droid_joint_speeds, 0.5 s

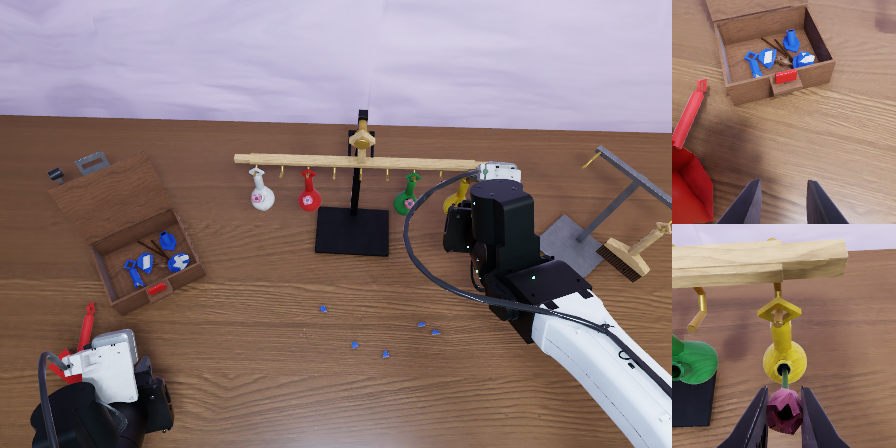R joints 19 90 63 -11 19 13, 444 -154 212, 81 -6 -58, -7 -100 1, 15. L joints 19 25 29 -42 5 5, 202 311 188, 76 19 -62, 23 -97 -1, 25. Camera 66 59 849, 47 -1 -88, 1 -100 2

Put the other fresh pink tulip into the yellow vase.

[-0.01, 0.03, 0.02, -0.01, 0.00, 0.00, 1.00, 0.00, 0.00, 0.00, 0.00, 0.00, 0.00, 0.74]
